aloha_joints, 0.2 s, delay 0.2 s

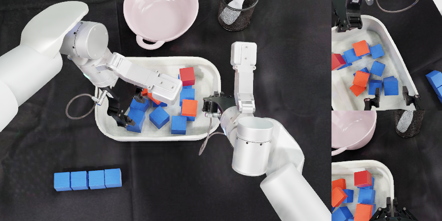R joints 17 17 -29 -99 67 45 -55, 505 -114 64, 65 8 -76, -4 -99 -14, 4. L joints -94 17 121 -60 -38 3 -62, 474 63 103, -15 -31 -94, -90 43 0, 44. Camera 91 22 1110, 35 -2 -94, -6 -100 0
[-1.643, 0.291, 2.112, -1.054, -0.667, 0.056, -1.080, 0.62, 0.293, 0.298, -0.515, -1.734, 1.161, 0.780, -0.951, 0.06]

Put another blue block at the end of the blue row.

[-1.581, 0.266, 2.126, -0.997, -0.649, 0.018, -1.050, 0.63, 0.293, 0.298, -0.515, -1.734, 1.161, 0.780, -0.951, 0.00]
